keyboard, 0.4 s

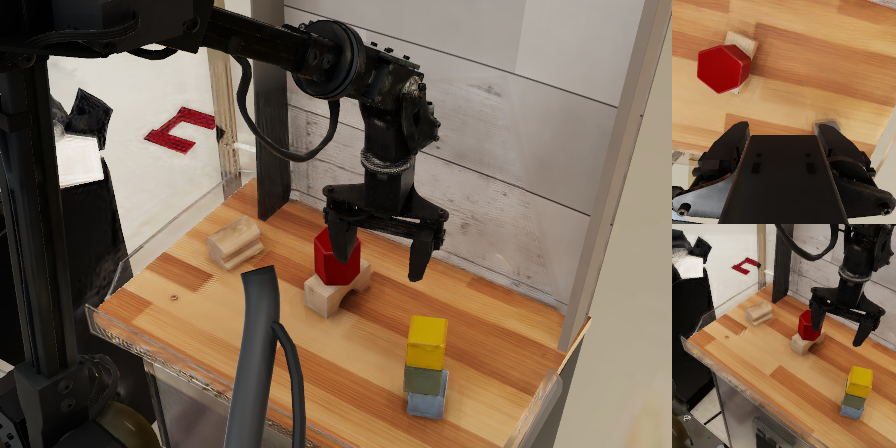R 38 473 516, 0 100 1, 94 0 -33, 55. Camera 585, 0 65 76, 100 0 0

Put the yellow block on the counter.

> d15 r2 s25 q4
